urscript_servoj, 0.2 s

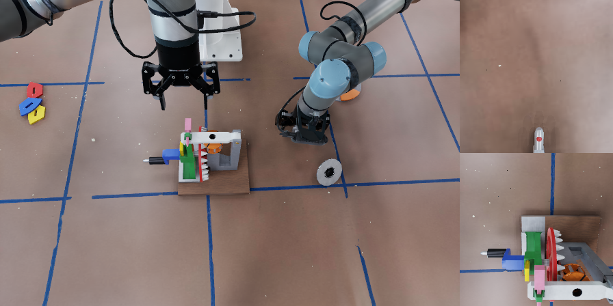R joints 36 -37 105 -112 101 -113, 499 -52 274, 26 -1 -97, 4 100 0, 86. L joints -37 -114 -93 -97 -122 -51, 420 271 13, -14 2 -99, -17 -98 0, 88. Camera 863 -5 804, -43 7 -90, 7 100 4
servoj([0.6277, -0.6525, 1.8321, -1.9599, 1.7596, -1.9727]) # right
rq_move(4) # right
servoj([-0.6389, -1.9924, -1.6273, -1.6963, -2.1227, -0.8871]) # left
rq_move(0) # left

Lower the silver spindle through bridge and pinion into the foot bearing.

rq_move(3) # right
servoj([-0.6383, -1.9924, -1.6287, -1.6937, -2.1221, -0.8865]) # left
rq_move(1) # left
